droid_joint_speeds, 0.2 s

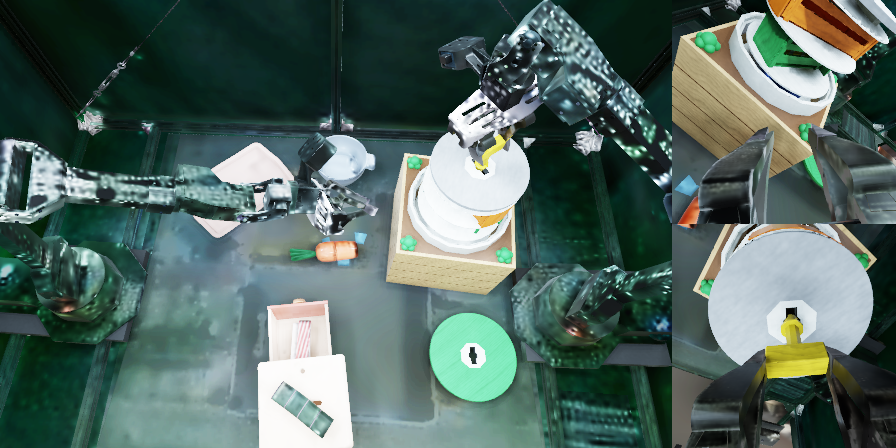R joints -35 -8 -15 1 114 22, 155 -231 365, -2 -4 -100, 58 -81 2, 42. L joints 13 7 23 -3 -11 -34, 117 -65 226, 20 -92 -34, -73 -37 57, 27. Camera -232 -27 927, 41 2 -91, 5 -100 1

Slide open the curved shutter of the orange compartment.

[0.01, 0.01, 0.01, 0.00, -0.01, 0.01, 1.00, 0.00, 0.05, 0.00, 0.06, -0.38, 0.58, 0.57]
